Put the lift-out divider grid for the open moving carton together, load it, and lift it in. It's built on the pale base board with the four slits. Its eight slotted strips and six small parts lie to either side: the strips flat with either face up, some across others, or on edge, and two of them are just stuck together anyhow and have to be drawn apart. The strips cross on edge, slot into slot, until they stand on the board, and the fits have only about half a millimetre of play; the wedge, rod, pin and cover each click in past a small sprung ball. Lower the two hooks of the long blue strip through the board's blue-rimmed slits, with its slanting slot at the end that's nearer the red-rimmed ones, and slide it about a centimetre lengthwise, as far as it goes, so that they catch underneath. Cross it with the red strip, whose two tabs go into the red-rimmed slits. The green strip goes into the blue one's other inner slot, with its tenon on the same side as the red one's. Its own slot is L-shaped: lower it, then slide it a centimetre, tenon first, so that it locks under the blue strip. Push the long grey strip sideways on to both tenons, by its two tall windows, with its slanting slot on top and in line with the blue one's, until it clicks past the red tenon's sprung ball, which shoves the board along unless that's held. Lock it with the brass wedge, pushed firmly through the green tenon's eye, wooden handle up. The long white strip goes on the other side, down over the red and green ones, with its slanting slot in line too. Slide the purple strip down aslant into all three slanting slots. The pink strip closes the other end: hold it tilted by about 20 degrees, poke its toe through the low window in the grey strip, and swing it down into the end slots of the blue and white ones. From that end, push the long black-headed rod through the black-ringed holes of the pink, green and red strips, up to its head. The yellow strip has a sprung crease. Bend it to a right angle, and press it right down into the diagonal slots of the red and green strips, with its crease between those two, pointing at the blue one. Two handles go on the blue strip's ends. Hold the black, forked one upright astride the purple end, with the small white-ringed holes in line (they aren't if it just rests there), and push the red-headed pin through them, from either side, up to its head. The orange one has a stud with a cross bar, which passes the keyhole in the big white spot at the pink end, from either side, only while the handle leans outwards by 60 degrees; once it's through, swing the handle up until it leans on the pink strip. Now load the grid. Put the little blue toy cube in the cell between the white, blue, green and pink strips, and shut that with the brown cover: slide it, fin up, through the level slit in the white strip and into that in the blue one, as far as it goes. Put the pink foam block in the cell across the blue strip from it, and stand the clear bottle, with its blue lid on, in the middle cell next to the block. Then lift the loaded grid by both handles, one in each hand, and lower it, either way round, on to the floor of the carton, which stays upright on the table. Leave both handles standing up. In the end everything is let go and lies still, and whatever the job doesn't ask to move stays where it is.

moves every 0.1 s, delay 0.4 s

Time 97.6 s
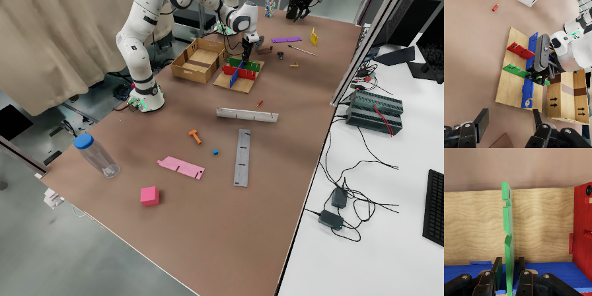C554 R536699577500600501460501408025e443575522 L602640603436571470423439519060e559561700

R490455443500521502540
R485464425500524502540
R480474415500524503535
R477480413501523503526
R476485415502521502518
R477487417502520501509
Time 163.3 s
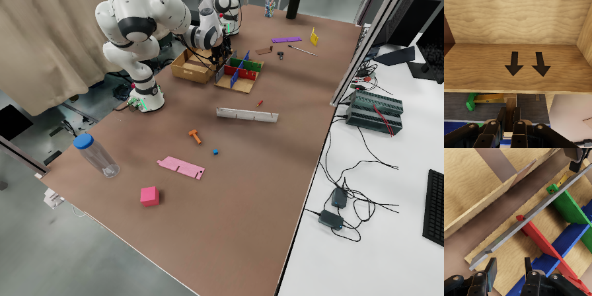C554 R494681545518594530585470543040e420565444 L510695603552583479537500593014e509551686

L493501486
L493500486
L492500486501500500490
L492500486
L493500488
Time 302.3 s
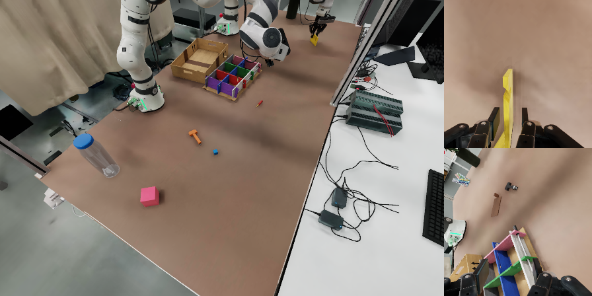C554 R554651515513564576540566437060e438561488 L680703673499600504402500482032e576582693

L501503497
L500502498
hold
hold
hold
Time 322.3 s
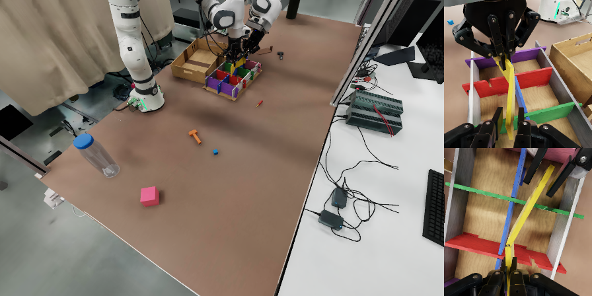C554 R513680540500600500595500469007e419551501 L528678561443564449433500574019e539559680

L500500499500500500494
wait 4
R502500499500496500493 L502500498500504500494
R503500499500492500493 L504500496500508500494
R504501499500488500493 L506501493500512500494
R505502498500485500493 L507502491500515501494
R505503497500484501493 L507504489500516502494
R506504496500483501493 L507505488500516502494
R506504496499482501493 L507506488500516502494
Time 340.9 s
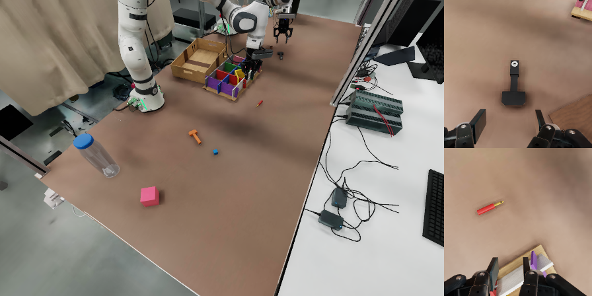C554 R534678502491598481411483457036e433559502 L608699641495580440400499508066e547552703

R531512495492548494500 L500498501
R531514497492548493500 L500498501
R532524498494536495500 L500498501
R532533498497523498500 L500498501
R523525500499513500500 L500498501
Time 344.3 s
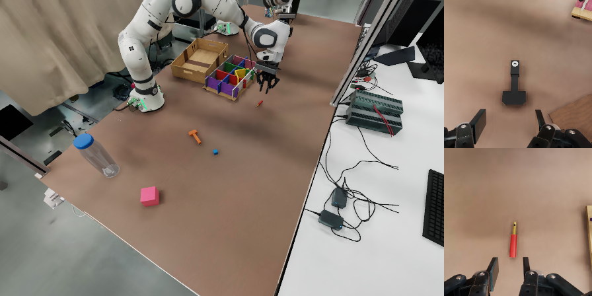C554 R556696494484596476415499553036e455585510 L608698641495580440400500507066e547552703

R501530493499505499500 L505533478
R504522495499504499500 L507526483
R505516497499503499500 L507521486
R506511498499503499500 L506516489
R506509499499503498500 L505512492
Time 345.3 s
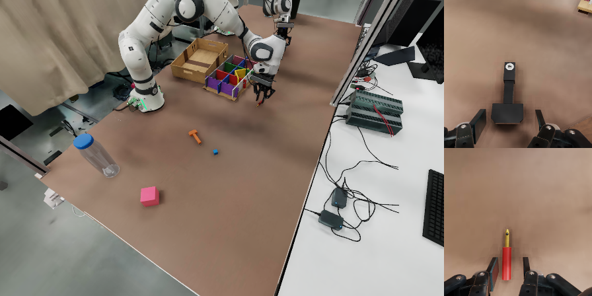C554 R552711491482596478418498557036e457589510 L606710632493579439400498508066e556560696

R506504499 L502507496
R506502499 L501504498
R505500500
R502500500
L500498501
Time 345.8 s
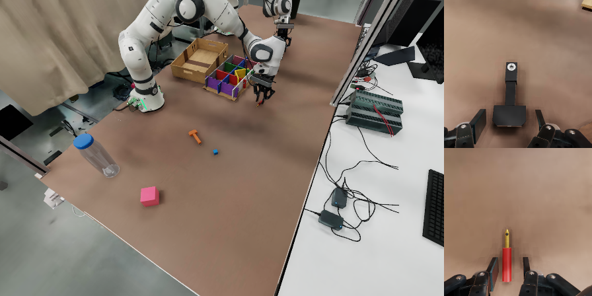C554 R552712490482596478419499559036e458590510 L607712631495580440400499508066e557561695

L500498501
R498498499 L500498501
R498498499 L500498501
R498498499 L500498501
R498499499 L500498501
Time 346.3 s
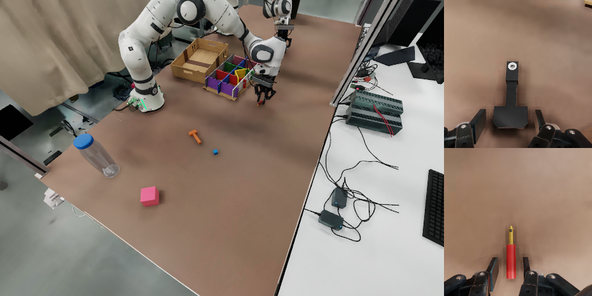C554 R554713490483596478419499559036e458592510 L607713631495580440400499508066e557562695

R498499499 L500498501
R498499499 L500498501
R499498499 L500498501
L500498501
L500498501
L499498501
L499499501
L499499502
L498500502
L498500502
R499499500500500500464 L498500501500500500460
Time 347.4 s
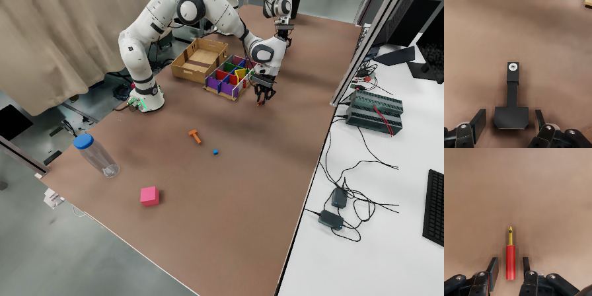C554 R554713490483596478419499559036e458592510 L607712630495580440400500508066e557561695

R499499500500500500464 L499500501500500500460
R499499501500500500466 L500499500500500500460
R499499501500500500476 L500499500500500500460
R499499501500500500485 L500500500500500500460
R499500501500500500489 L500500500500500500460
R499500501500500500489 L500500500500500500460
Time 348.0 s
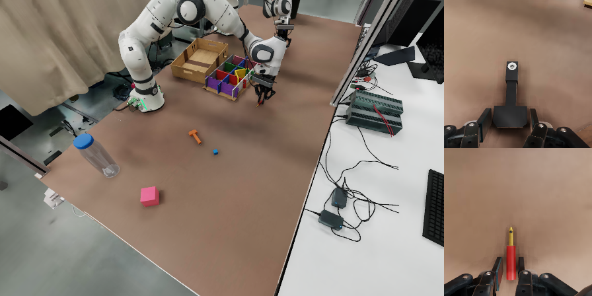C554 R554713490483596477419499559020e458592510 L607712631495580440400500508049e557561695

R499500500500500500489
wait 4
R499489500 L500489500
R499478500 L500479500
R496465501503505498490 L499468498502501500490
R494456501505509496490 L497460496503502500490
R484453500510518493490 L491462494513508498490
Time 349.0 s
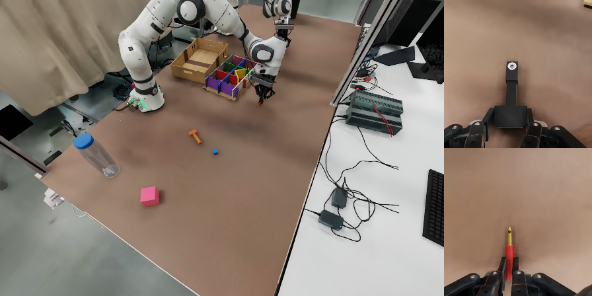C554 R554712490483596477419499559011e458591510 L607712631495580440400500508043e556561695

R474454502515526491490 L485467493521514496490
R462459503520531491490 L478470487526519493490
R455463504522533491490 L475470482527522491490
R447468504523534492490 L468469474524524490490
R442472505523535493490 L463467469522526489490
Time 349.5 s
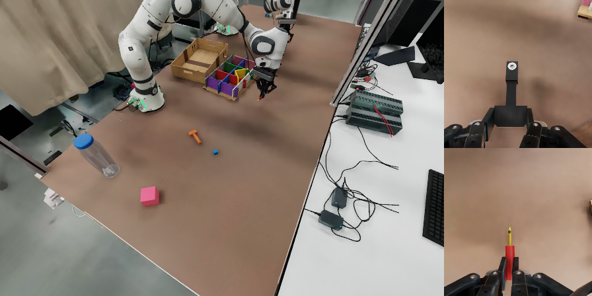C554 R553700490485597483425500566011e454582507 L608702630494583445401501513043e549556697

R439477506523535494490 L452465461519529490490
R437480506524535496490 L447463454517530491490
R437485506524535498490 L444463449514529491490
R439488505524535499490 L443465446513528491490
R444494505524535501490 L442469444511527491490
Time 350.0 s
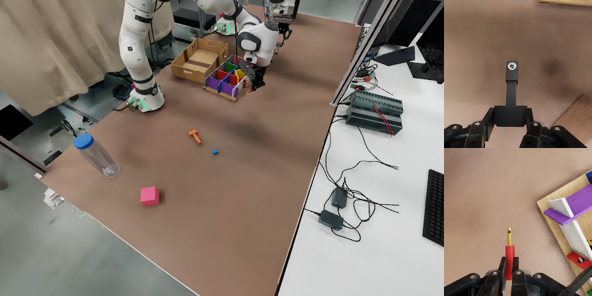C554 R535686490492598516460482590011e437562498 L595688618493597478413505549043e535550696

R448499505524535503490 L441472442510527491490
R456506505525534505490 L442475441509526491490
R463511504525532507490 L442477439509525491490
R473517506525530509490 L443481436509524492490
R482523506525528509490 L443485433508523492490
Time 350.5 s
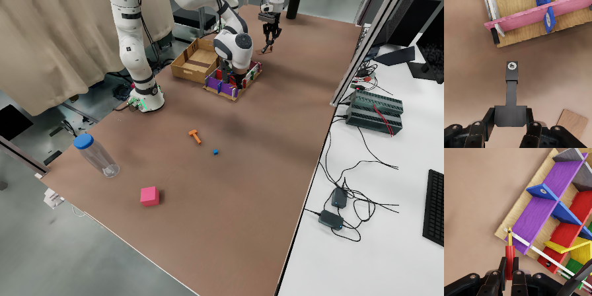C554 R512683493501588547499453588011e422551489 L571674597500600492438506579043e526548695

R493527505518520506490 L444489431508523491490
R500533504509512503490 L444491429507523491490
R508532503503506500490 L443493428507523490490
R514529505501503499490 L443494426506524490490
R515521501500503498490 L443496425506524488490
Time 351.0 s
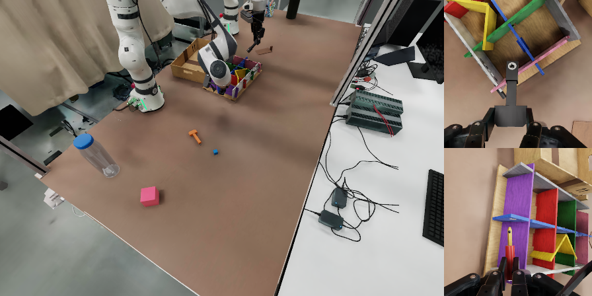C554 R500687498510572569532432566011e419550486 L548663578508600497466505594043e522550688

R515515496499503498490 L442498423506525488490
R515510492498503498490 L442502422505527486490
R514508490498503498490 L442505421504528484490
R513507490498503498490 L446511424501528480490
R513508490498503498490 L449515427499527477490
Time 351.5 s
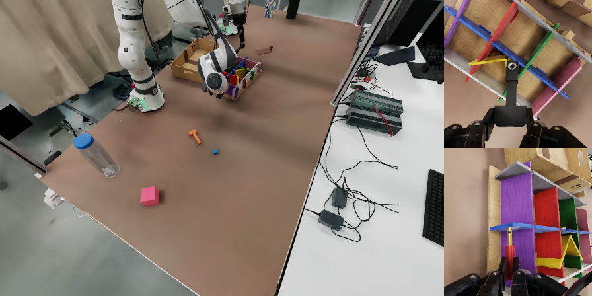C554 R498695502512567573538429559011e426553487 L520656552521598497500503600043e516562670

R510508491498502498490 L460519437495524473490
R507508492 L470520445492521470490
R503505494 L481519457487517468490
R501503497 L487517463483514467490
L490519470482510471490
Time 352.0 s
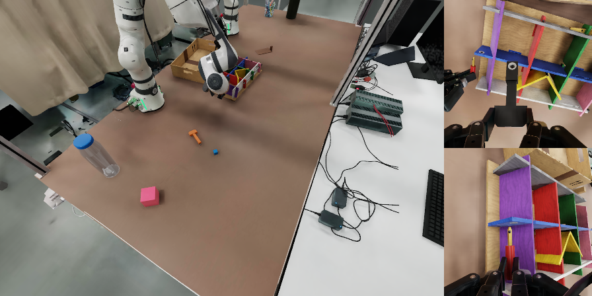C554 R501696501514567573539429558011e428554487 L497656528540590484536500593043e504579654

L492523476483508475490
R500498501 L496528483488505484490
R499498501 L500530487493503491490
R499498501 L504529490496502495490
R499498501 L505527491497502496490
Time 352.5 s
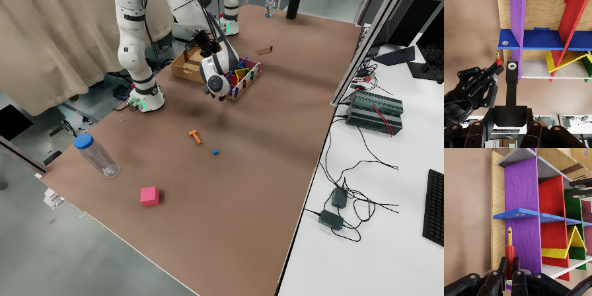C554 R502698500515568572538429559011e430555487 L489661517563568463551499586043e492589650

R499498501 L504519492497501497490
R499498501 L502514493498501497490
R499498501 L501509493498501497490
R499498500 L500506493498502497490
R499498500 L500506493498502497490
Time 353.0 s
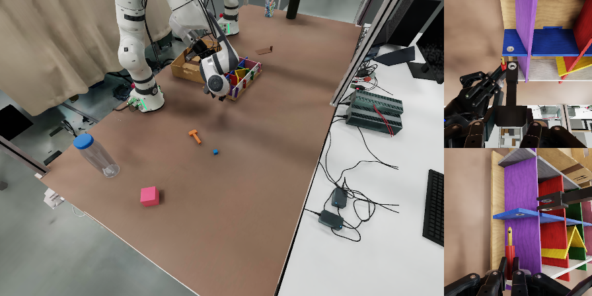C554 R502698500515568572538429559011e430555487 L489670515568560458553500585043e488594649

R499498500 L500506493498502497490
R499498501 L500507494
R499498501 L500506496
L499503497
R498500501 L499500498
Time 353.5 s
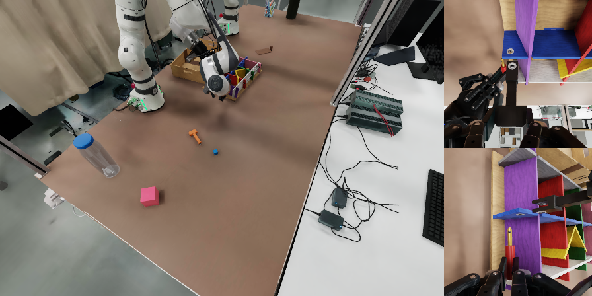C554 R502697500515568572538429559011e430555487 L489671514568559457554500584043e488595649

R498500501 L499498498
L500497499
hold
hold
L501501502
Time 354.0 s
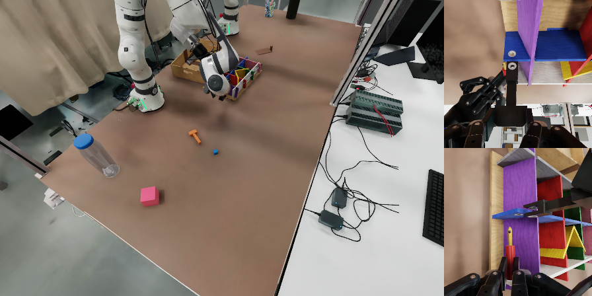C554 R502697500515568572538429559011e429555487 L489673513569557455555500584043e487597648

L501501502
L501501502
L501501502
L501501502
L500502502
L499502502502499501490
L499504502
L499505502
L499504502
L499503502
L499502502
L499501501
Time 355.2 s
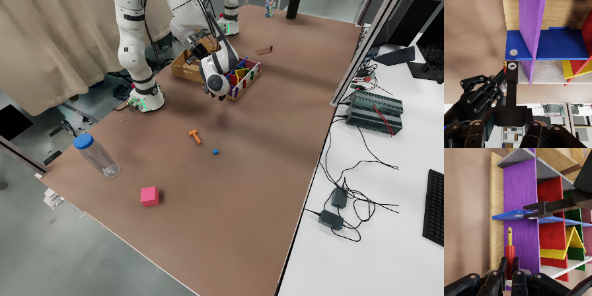C554 R501697500515568572538429559011e429555487 L489673513569557455555500584043e487597648

L499501501
L499501501
L499501502
L499501502
hold
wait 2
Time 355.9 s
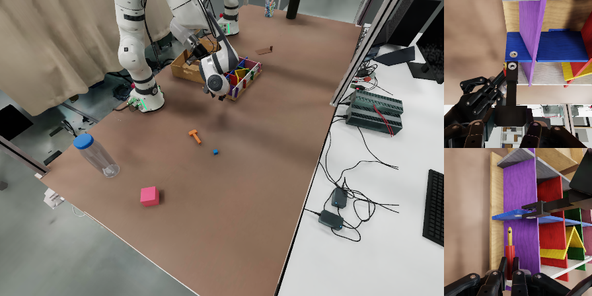C554 R501697500515568572538429559011e429555487 L489674513569558456554500584043e487598648

hold
hold
hold
hold
L501501499
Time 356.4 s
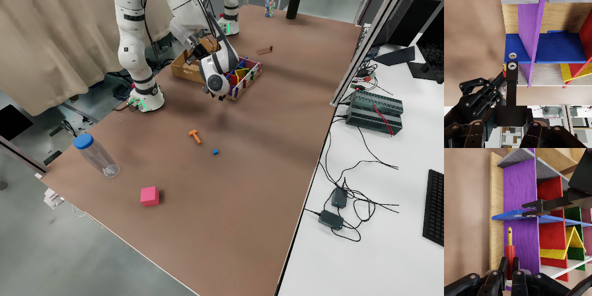C554 R501697500515568572538429559011e429555487 L488674514569558457554499584043e487598648

L502502499
L502503499
L501504499
L500503499
L499503499
L499502498
L500501498
L500501498
L499501499
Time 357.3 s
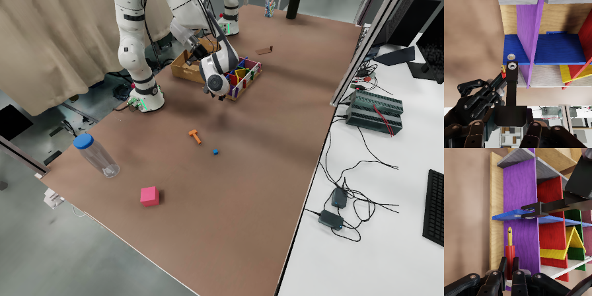C554 R501697500515568572538429559011e429555487 L489675514569559457554499584043e487599648

hold
L499502499
L499503499
L499504499
L499503499
L499502499
L499501499
L499500498
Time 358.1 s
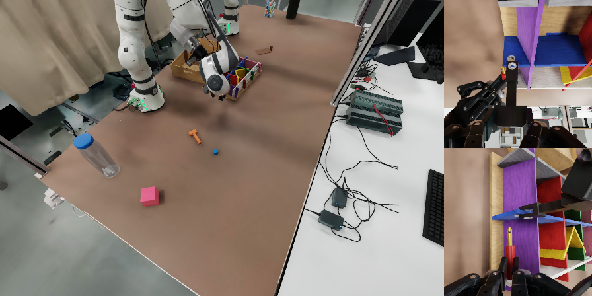C554 R501697500515568572538429559011e429555487 L489676514569559457554498584043e487599648

L499500498
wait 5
L499505500
L499509500498500499490
L499511500
L499511500
L500506500
hold
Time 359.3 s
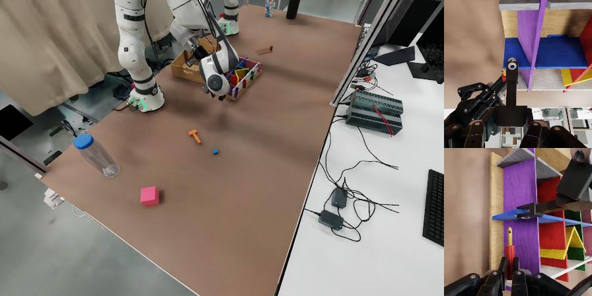C554 R501697500515568572538429559011e429555487 L489677513568559457554499584043e487600647

hold
L500497499
L500497499
L500497499
L500498500
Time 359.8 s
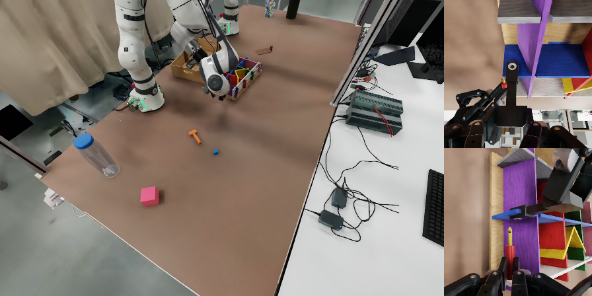C554 R501697500515568572538429559011e429555487 L488680514568559457554500584043e487601647

hold
hold
hold
hold
hold
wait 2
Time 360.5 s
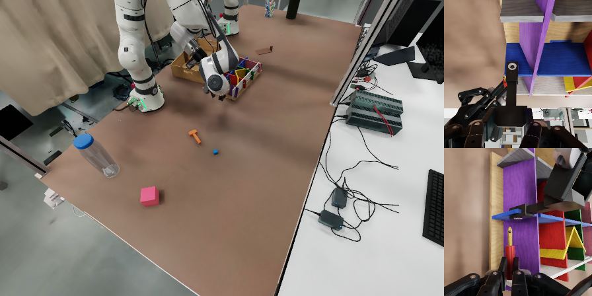C554 R501697500515568572538429559011e429555487 L488680513569558456554500584043e486601647

R502500505502499501490
R503501510503499501490 L501500502
R504501514504498502490 L501500502
R504502515505498502490 L501500502
R501503512504498501490 L501500502
R499504508503499501490
R499504505503499501490
R499503504
R500503503 L500498501
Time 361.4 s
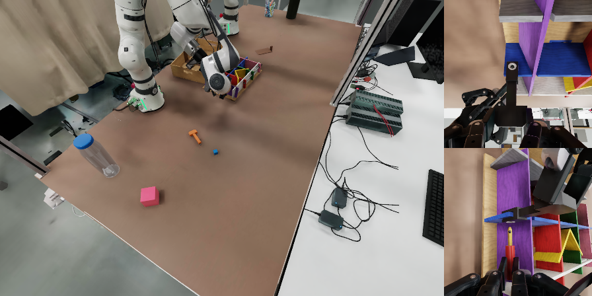C554 R502696504513567573538428558011e429555488 L488680513569557456554500584043e486601647

R500503502 L500498501
R500503502 L500498501
R500503502 L500498501
R501503501 L500498501
R502502500
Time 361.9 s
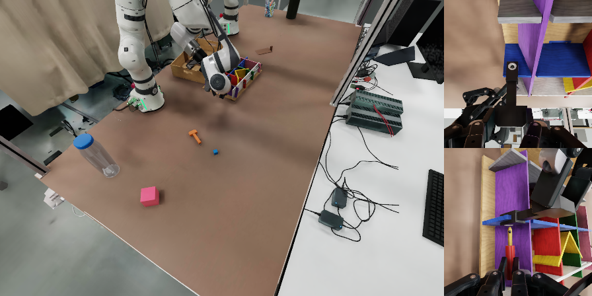C554 R502697505513566574538428558011e430555488 L488680514569557456554500584043e486601647

R502501499
R502500499
hold
hold
hold
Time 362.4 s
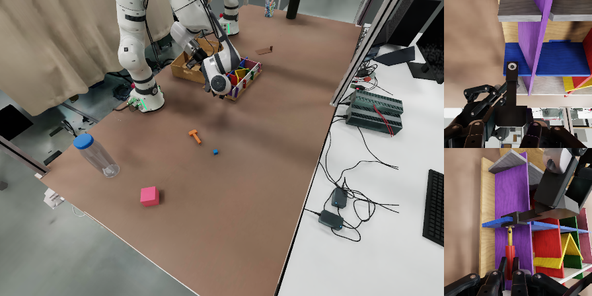C554 R501697506511565575539428557011e431556488 L488680514569557456554500584043e486601647

hold
hold
hold
hold
hold
